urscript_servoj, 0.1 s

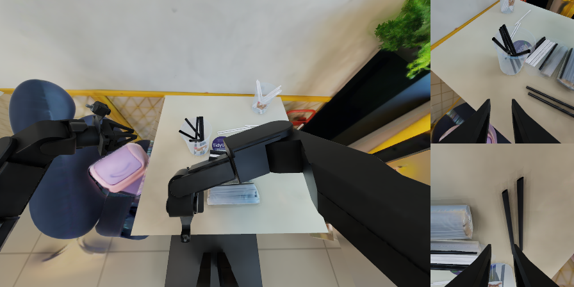R joints -50 -8 109 -89 -17 71 68, 291 102 105, 19 3 -98, -3 100 2, 25. L joints -4 -47 4 101 55 -47 -48, 470 292 270, 48 -62 -62, -79 -61 -1, 25. Torso joints 0. Base. Camera 219 25 654, 50 -2 -87, 0 -100 3
servoj([-0.8649, -0.1477, 1.8991, -1.5567, -0.3018, 1.2316, 1.1785]) # right
rq_move(190) # right
servoj([-0.0621, -0.8256, 0.0754, 1.7656, 0.9601, -0.8170, -0.8427]) # left
rq_move(190) # left
set_torso([0.000])
set_base([0.000, 0.000, 0.0000])

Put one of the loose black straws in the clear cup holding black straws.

servoj([-0.8434, -0.1746, 1.9290, -1.5331, -0.1993, 1.2520, 1.1164]) # right
rq_move(188) # right
rq_move(189) # left
